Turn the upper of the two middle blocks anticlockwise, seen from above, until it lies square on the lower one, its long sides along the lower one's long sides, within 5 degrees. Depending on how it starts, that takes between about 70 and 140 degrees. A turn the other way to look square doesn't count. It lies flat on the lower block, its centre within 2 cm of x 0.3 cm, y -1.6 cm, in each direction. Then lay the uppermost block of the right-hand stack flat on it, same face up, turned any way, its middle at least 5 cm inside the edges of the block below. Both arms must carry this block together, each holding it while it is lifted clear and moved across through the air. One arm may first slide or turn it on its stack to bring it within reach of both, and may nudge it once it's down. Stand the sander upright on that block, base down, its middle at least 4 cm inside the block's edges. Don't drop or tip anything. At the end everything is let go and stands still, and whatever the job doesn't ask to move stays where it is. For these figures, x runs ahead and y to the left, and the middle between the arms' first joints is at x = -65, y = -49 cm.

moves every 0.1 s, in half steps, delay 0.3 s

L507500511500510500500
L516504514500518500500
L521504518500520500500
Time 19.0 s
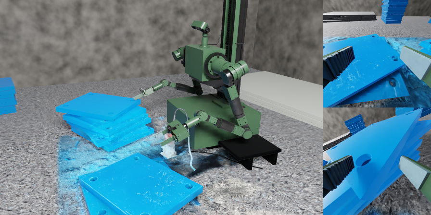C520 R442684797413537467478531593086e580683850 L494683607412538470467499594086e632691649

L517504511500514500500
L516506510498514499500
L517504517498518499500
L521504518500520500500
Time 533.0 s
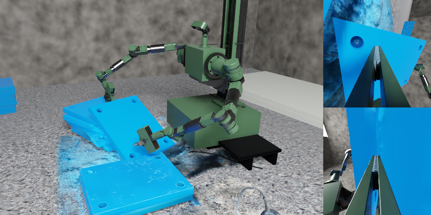C520 R411678749543541419472591531000e442596831 L458707641432554549454416528000e573631566

L500504494
L499504496
L500502500
hold
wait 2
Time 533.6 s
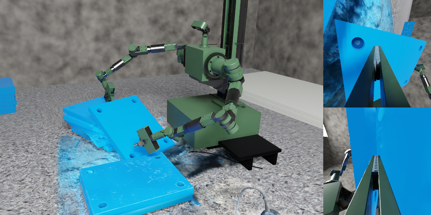C520 R411678749543541419472591531000e442596831 L458707640431554549454416529000e573631566

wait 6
R499496504 L509494499
R494492511 L519486501
R494492511 L521486501
R493492514 L521488501
R491488520 L523486502
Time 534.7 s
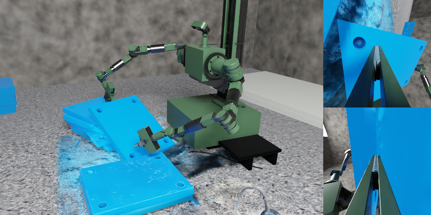C520 R411677750543541420472591530000e442596831 L460707640432555549453416529000e575631565

R487486523 L523484502
R487486523 L523484502
R495488524500502500514 L513490500486510508500
R501490526500502500506 L503498499475520516500
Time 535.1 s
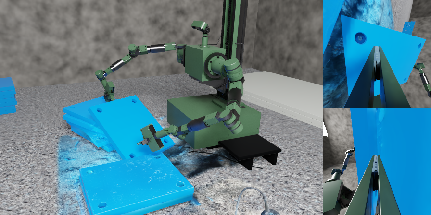C520 R410675753543540419471591530000e442595833 L465704640432555549453416529000e578629564

R503488527 L498498499473522520500
R503488527501502503500 L500500500473522520500
R503488527 L500500500472522519500
R500492517 L500500500483512513500
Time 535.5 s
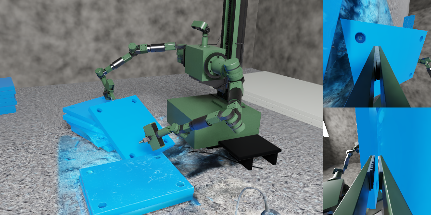C520 R409673758543540419472591530005e442594836 L466702641432555549463417542000e580628563

R503494514500506500507 L500498500485512512500
R510492521501510503507 L502500501477520515500
R509490527503512503500 L499500497472522518500
R510490525501512503500 L498498499473520520500
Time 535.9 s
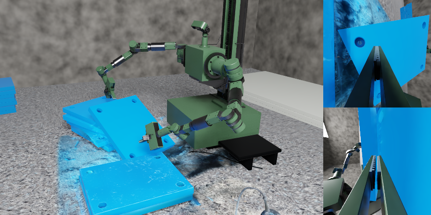C520 R410671762541541418472591532008e443588842 L466702641432554549482423561000e580628563

R510490525501510504500 L498500499473520520500
R508494520501508503500 L502502501483516513500
R511494517501508503508 L500500500483514511500
R517496519501508503508 L500500500479516516500
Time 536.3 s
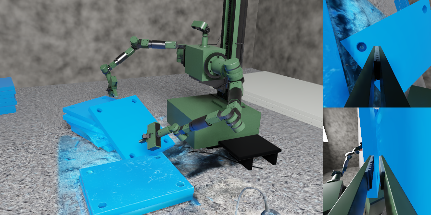C520 R412670768533543416472589535010e446582851 L466702641431555548503436577000e579627563

R516494521501510503500 L498498499477518517500
R516494521501510503500 L500500500477518515500
R518494521501510503500 L500498500477518515500
R518494521501510503500 L500500500477518515500
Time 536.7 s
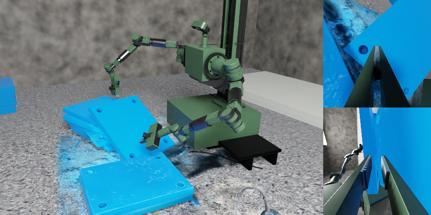C520 R416669771527545415473589538018e449576858 L467703641432555549519449584000e579627563

R510494514501506503500 L498500499485512512500
R510496514501506503509 L498500499485512512500
R517496517501508503509 L502502501480518514500
R520496522501508503500 L500500500477518515500
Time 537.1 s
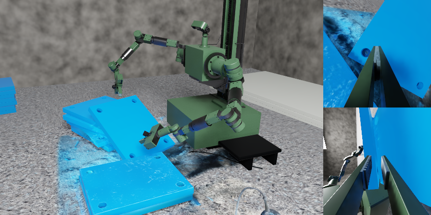C520 R419668776521546414474588540018e453572865 L466703640432555548534465587000e579627563

R518494521501510503500 L501498498477518515500
R516494521501510503500 L500498500477518517500
R516494521501510504500 L498500499477518517500
R512496515501506503500 L498500499486512510500
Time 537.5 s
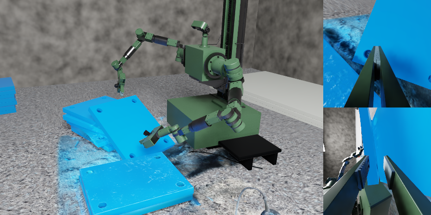C520 R423667779515547413474587543027e457569871 L467702641432555549548483586000e579627563

R514496514501506503508e517486517 L500500500483514511500
R518496515501508503508 L500498500477518517500
R521496518501510503500 L500498500476520519500
R519496518501512503500 L500500500474520518500
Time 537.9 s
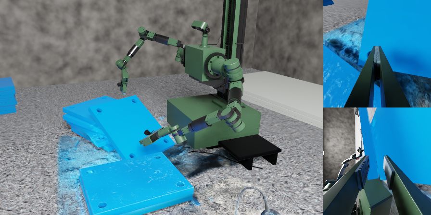C520 R425667783509548413474586545032e461566878 L467703640432555549559501581000e579627563

R521496518501512503500 L500502500474520518500
R516496514501508503500 L500500500480516514500
R518498509501510503508 L500500500477520515500
R522500504502512505508 L500500500469526521500
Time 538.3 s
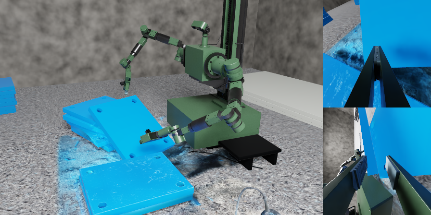C520 R430666786502549413476585547035e466564883 L467703640432555549568522570000e579627563

R526500503502512505500 L500502500466526524500
R526500503501512504500 L500500500468526524500
R518500502501510503500 L500500500479518516500
R517504495502510501509 L502502501480516514500
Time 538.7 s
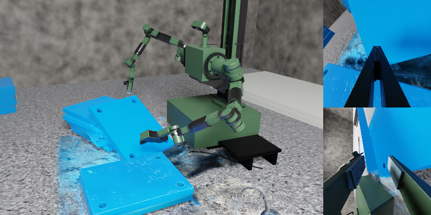C520 R435666788493550414477583551043e472563890 L467703640432556548574547548000e580627563

R519506488501510503509 L500500500474520518500
R524506487501510503500 L500500500472522519500
R524506487501510503500 L502502501472524519500
R522506487501510503500 L500500500472524519500
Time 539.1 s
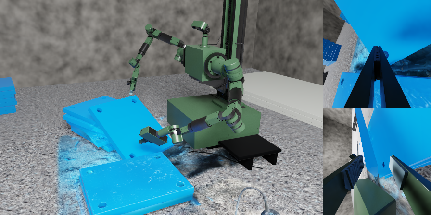C520 R439667787485551415480582553052e476565895 L466703640432555548571564527000e580628563

R520506486501510503509 L500502500475520516500
R519508483501510503509 L500500500477518517500
R520510482501510503500 L500500500477518517500
R520510482500508500500 L502502501477518515500
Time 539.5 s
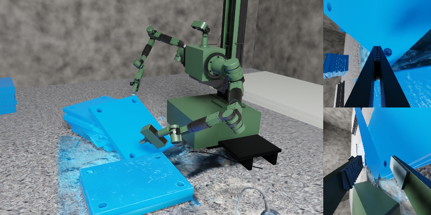C520 R443668785479552417481581555055e479570900 L466702640432555548565576504000e581629563

R520510482500508500500 L500500500477518515500e509516503
R520510482501508503500 L500500500479518516500e511518504
R516510491502506501500 L502502501485512512500
R514510490502508501505 L502500505497504503514
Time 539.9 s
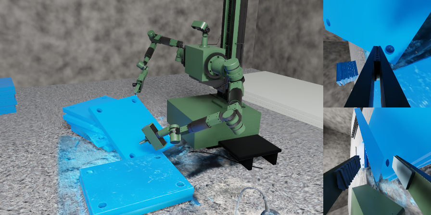C520 R447670780472551419483581557061e482582904 L466702640432556548552582479000e581630563

R516508485502508501505 L505498508502502501507
R523514485502508501500 L507496511e517522506
R521512482501508503500 L509500510504502499500e517524506
R514508490 L506504507
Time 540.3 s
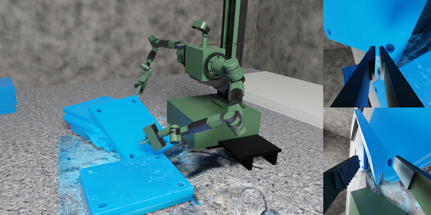C520 R451671776468552421485580558066e484592907 L466702640432555549546584470008e583633564

R508504495 L509498512504502499511
R504502495500502500500 L514494520506504502511
R505504493 L519496524508504503500
R507504494500504500500 L521498525508506501500
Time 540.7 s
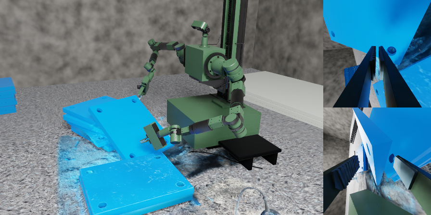C520 R453673774464552422486579559066e483599906 L468702642433554551545584471012e586637565

R506502496 L516498521506504500500
R505502498 L516498521508504501518
L515496523508504503518e522532515
L518498526508504501506
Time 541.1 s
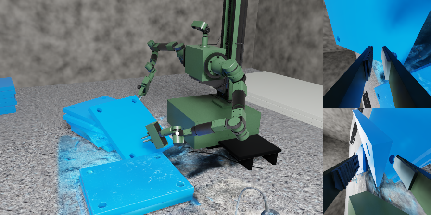C520 R454673773462552423488579560066e482601906 L471701647434550556543586474016e590642567

L519496524508506503500
L517496523508506503500
L518498526508504501500
L518496526508504501500
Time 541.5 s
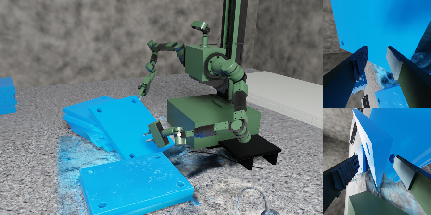C520 R454673773462552423488579560066e482601906 L474699651435546560540588477035e594647569

L513496516506504500500
L511496517506504502517
L513496522506504502517
L516498525508506501505
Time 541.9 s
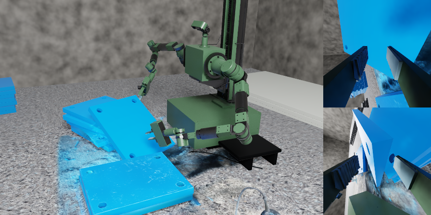C520 R454673773462552423488579560066e482601906 L478698656437541565538590480035e598652572

L517496523510506502500
L518496526510506502500
L518498526508506503500
L513498522506504502500
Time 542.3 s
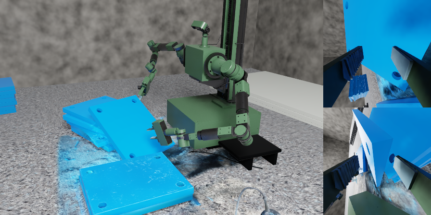C520 R454673773462552423488579560066e482601906 L481697661439536570536592484052e600656575

L511498521508504501512
L514496524509506503512
L516498525511508504500
L516500525512508502500
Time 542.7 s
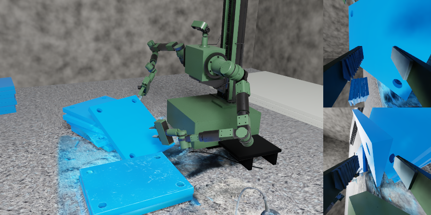C520 R454673773462552423488579560066e482601906 L484696666441531574533593487060e603660578

L516498527510506502500
L514498524510506502500
L514498524509506503512
L513500524509506503512
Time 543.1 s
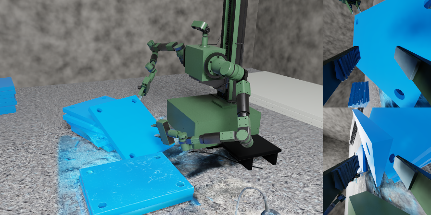C520 R454673773462552423488579560066e482601906 L487696672444524579530595492064e605665583

L513500524510508502500
L511500521510506502500
L510498519509506503500e506520525
L511500517508506503500
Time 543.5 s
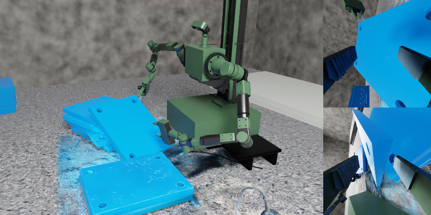C520 R454673773462552423488579560066e482601906 L490695676448517584528596498076e606669587

Re493492495 L509500516506504502500
Re493492495 L505500510
L505500508504502499507
L505498510506504502507
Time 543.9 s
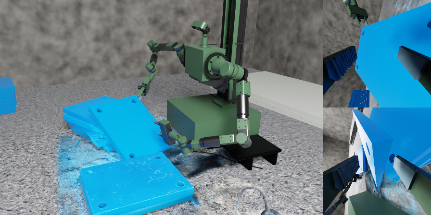C520 R455673773462552423488580559066e482601905 L492695680451512586526597502076e606673591

L507500511506504502500
L505500510
L505500508504502501500
L505498508
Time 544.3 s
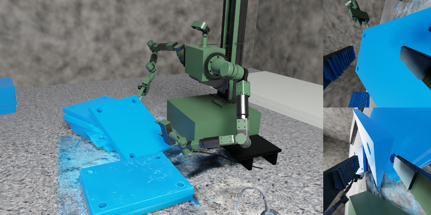C520 R455673773462552423488580559066e482600905 L493695682453508588525597504083e606674593

L505500508504502501500
L504500508504504501500
L504500508
L504500508504502501500
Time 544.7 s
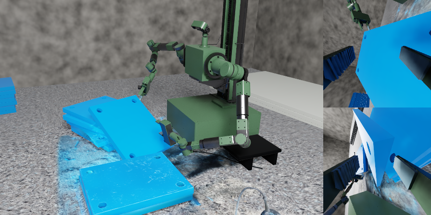C520 R455673773462551423488580559066e481600905 L494695684454506588524597506083e607675595

L502500505
L502500505
L504498506503502499500
L504500508504504499500
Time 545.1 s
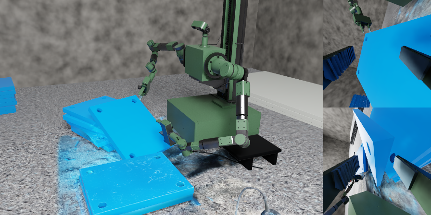C520 R455673773462551423488580559066e481600905 L495695685455504589524597508083e606676596

L504498508
L502498505502502501500
hold
hold
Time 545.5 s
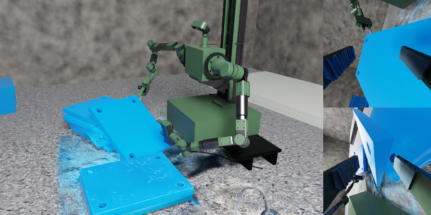C520 R455673773462551423488580559066e481600905 L495695686456502590524597509083e606677597

hold
hold
Re483478487
Re467456475
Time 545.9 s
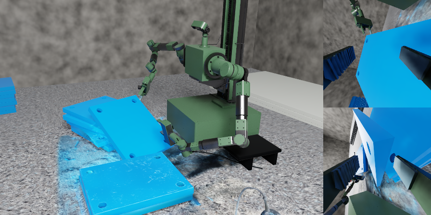C520 R455673773462551423488580559066e480599904 L496695686457501590524597510083e606677597

R497494497e460448468
R496496499e466456471
R494494498
R492492497502498507500
R494496500
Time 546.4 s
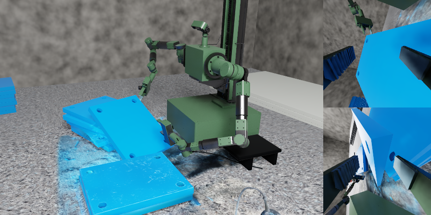C520 R456674773463552423490580559066e476594901 L496695687457501590524597510083e606677597

R496498501
hold
hold
R497506490
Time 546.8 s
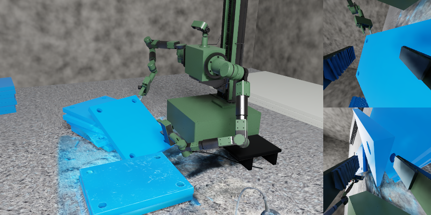C520 R455673773462552423488579560066e474592899 L496695687457501590524597510083e606677597

R494512481
R497510484
R497510484501500498500
R494512481e489526490
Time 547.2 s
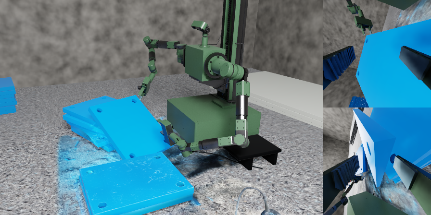C520 R454674771462552423487579560066e472592897 L496695687457501590524597510083e606677597

R497508486e497526497
R500510489
R494512487
R495512485
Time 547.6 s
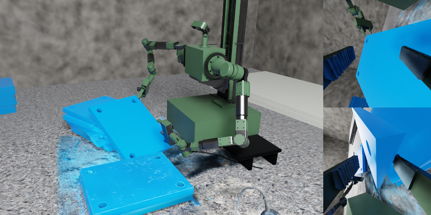C520 R453676768462552424488579560066e469595894 L496695687457501590524597510083e606677597

R494510487
R495508490
R495506490e499518497
R495506490e501518498
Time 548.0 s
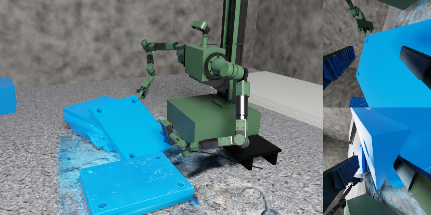C520 R452678765462552424488579560066e467598893 L496695687457501590524597510083e606677597

R496508492
R496506492
R498506493
R498504493
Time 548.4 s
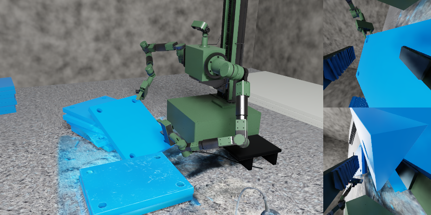C520 R451679763462552424488579560066e466601891 L496695687457501590524597510083e606677597

R498504493
R498504495
R498504495
R498504495
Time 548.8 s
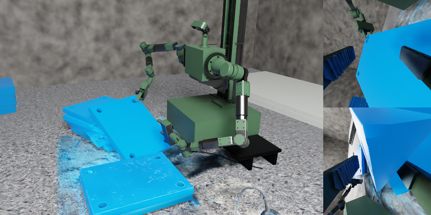C520 R451680762462552424488579560066e465602890 L496695687457501590524597510083e606677597

R498504495
R496504494
R496506492e501512498
R499504496e502512501
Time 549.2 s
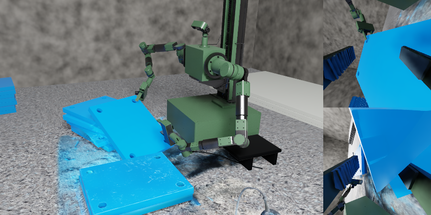C520 R450681761462552424488579560066e465603889 L496695687457501590524597510083e606677597

R501504496
R497504497
R499504497501500498491
R500500500500500500491
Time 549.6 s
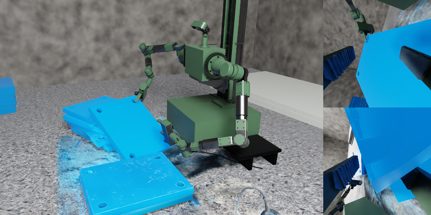C520 R449681760462552424487579560066e464605889 L496695687457501590524597510083e606677597

R500500500500500500483
R502502494498500499483
R501500498500500500483
R500498500500500500491
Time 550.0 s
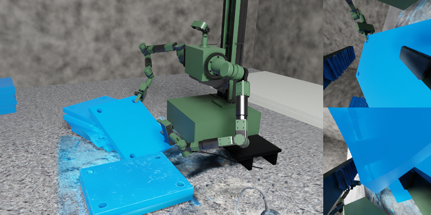C520 R449683760462553425489578561055e464605888 L496695687457501590524597510083e606677597

R501498498500500500491
R501500498500500500491
hold
hold
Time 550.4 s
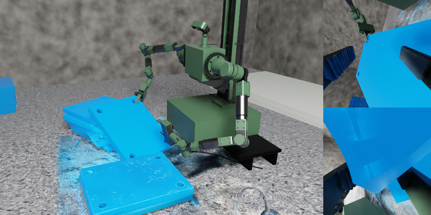C520 R449683760462553424489578561055e464605888 L496695687457501590524597510083e606677597

hold
R500500500500500500514
R500500500500500500506
hold
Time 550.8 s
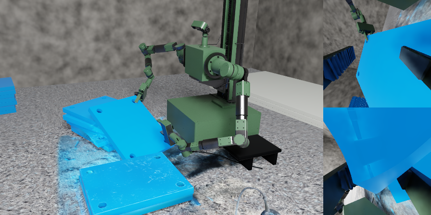C520 R449683760461553425488578561055e464605888 L496695687457501590524597510083e606677597

hold
hold
hold
hold
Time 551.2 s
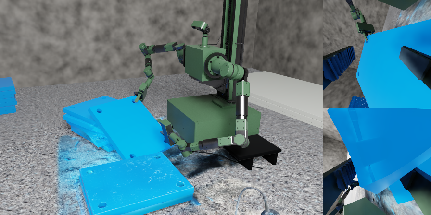C520 R449682760461553424488579561061e464605888 L496695687457501590524597510083e606677597

R501498503
R502496505
R502496505
R502496505
R501498503500500500491
R500500500500500500491
R500500500500500500483
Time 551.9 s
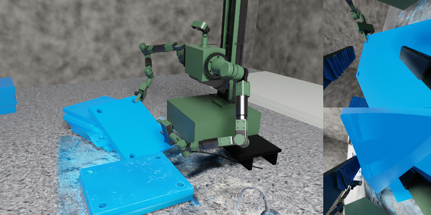C520 R449682760462553424488579561061e465604889 L496695687457501590524597510083e606677597

R501498498500498500483
R501498498500498500483
R500498500500500500491
R500500500500500500491
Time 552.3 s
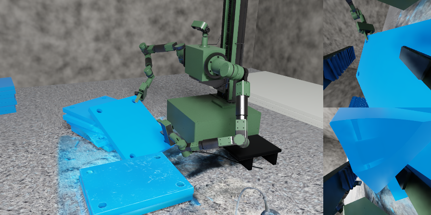C520 R449682761462553425489578561054e465604889 L496695687457501590524597510083e606677597

R500500500500500500491
hold
hold
hold
